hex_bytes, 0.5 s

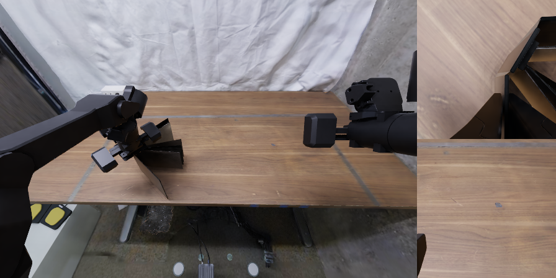R 270 248 265, -1 64 77, 100 1 1, 86. L -254 412 324, -30 92 26, 68 1 74, 2. Camera 542, -1 73 69, 100 1 0

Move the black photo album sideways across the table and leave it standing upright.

8008008008008008000008707F1835800800800FFF
